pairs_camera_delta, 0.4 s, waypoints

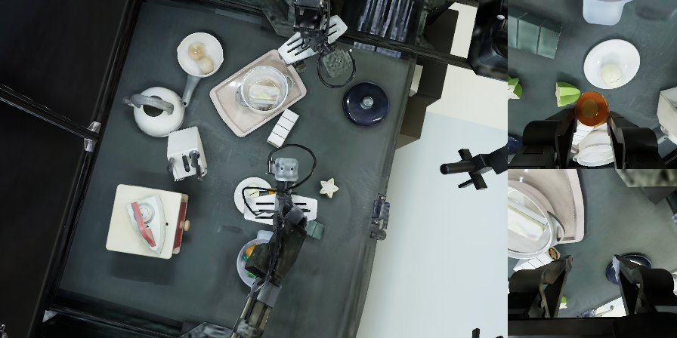R 137 -247 1000, 16 34 93, 86 -51 4, 51. L 46 67 964, -9 -24 97, -99 -2 -10, 30. Camera 1082, 0 -10 -99

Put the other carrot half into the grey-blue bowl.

R: position x=+128 y=+40 z=+9 rotation rx=+1.4 ry=-1.2 rz=-0.8 grip=-1 | L: position x=-6 y=+75 z=-6 rotation rx=-12.0 ry=+1.2 rz=+20.6 grip=-30
